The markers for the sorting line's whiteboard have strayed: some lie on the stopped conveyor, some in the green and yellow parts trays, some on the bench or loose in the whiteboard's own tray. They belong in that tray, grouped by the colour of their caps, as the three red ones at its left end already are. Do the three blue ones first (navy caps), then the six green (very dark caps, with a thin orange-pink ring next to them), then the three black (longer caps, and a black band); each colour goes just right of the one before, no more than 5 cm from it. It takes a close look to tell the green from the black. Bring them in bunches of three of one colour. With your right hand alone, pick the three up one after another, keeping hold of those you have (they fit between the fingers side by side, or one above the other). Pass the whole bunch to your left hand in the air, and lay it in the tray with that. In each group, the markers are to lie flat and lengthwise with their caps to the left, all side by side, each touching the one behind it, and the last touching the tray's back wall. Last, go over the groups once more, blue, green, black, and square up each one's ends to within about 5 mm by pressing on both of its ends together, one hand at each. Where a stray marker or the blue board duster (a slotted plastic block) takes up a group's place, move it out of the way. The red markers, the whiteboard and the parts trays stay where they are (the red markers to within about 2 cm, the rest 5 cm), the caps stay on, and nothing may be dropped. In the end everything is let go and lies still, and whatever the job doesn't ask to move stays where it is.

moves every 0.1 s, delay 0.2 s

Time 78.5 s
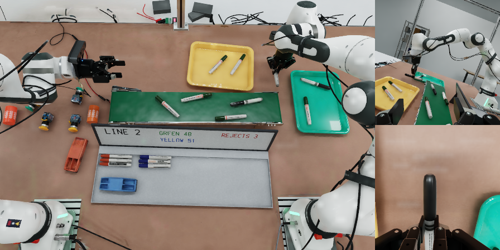C570 R618762415501598480600500502016e637645321 L447710383600501501501465406076e376624299

R499490514505500501490
R499489514505500501490
R499489513504500501490
R499491509503500500490
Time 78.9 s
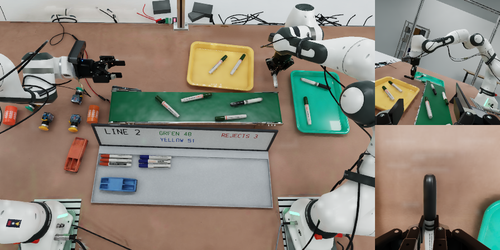C570 R617764416500598481600500501016e637647322 L447710383600501501501465406076e376624299

R499493505
R499496501
R500498499
R501498498
